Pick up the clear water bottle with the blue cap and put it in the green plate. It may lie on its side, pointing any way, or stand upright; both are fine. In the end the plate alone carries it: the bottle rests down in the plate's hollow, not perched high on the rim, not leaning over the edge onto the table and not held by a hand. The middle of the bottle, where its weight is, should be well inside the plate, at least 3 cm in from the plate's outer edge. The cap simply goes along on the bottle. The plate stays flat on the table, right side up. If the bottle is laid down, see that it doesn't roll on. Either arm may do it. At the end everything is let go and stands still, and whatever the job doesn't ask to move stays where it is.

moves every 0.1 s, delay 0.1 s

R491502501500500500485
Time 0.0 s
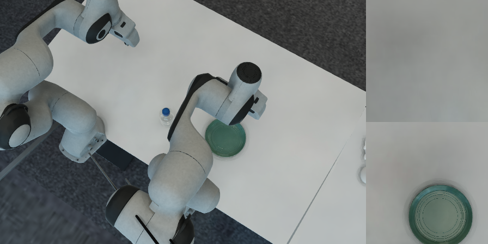C575 R540782338499600501582501443078e476701240 L433782408499600504584503445078e372701307

R482504503500500500485
R461510505
R448514506500499500505
R442517505
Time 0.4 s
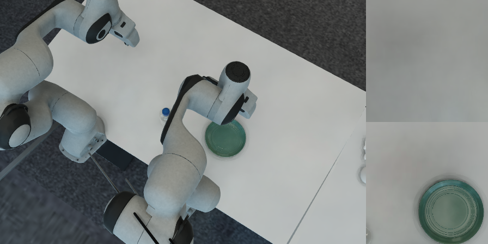C575 R526786340499600500583501444061e475703237 L433782408499600504584503445078e372701307

R444516505500499499500
R445517503
R444519502
R445522499
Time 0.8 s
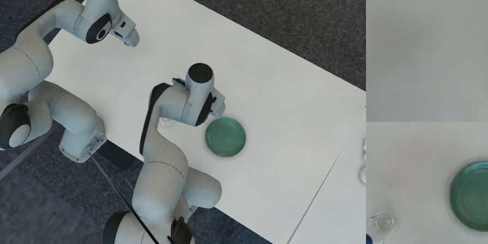C575 R502793342500600500584500445061e476706230 L433782408499600504584503445078e372701307

R447523497501499500500
R454522496
R461520495
R475515497
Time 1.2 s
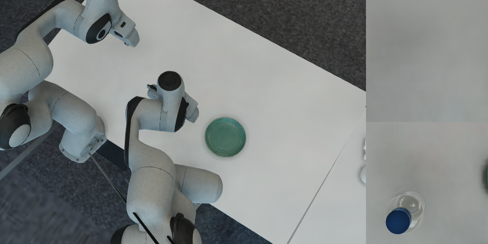C575 R483802340500600500584500446061e479707228 L433782408499600504584503445078e372701307

R484510498500500500500
R495504499
R498501500
hold
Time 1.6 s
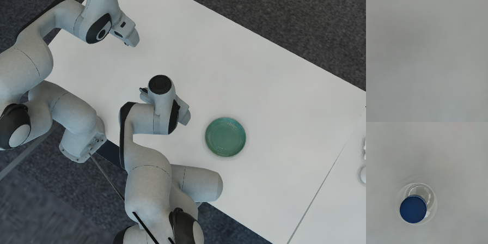C575 R479805339500600500585500447061e480705231 L433782408499600504584503445078e372701307

hold
R499513507
R498526513
R498523510
R499518507
